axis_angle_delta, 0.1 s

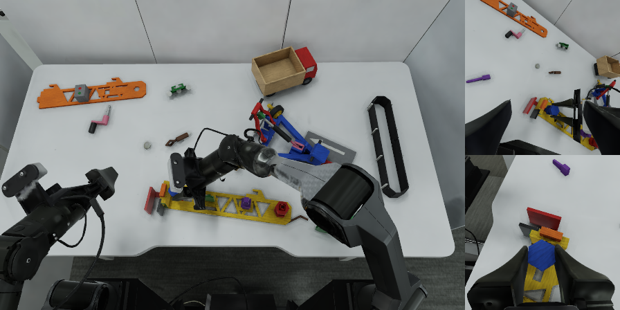R 246 151 69, -17 68 -71, 97 23 -1, 31. L 197 272 259, 69 -11 -72, 34 -83 45, 90. Camera 2 -3 847, 40 2 -92, 1 -100 -2

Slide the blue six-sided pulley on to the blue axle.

right position: 0.1 0.0 -0.3; rotation: 0.06 0.17 -0.98 0.8; gripper: 0.0
left rotation: 0.69 -0.72 -0.07 0.1; gripper: 9.0
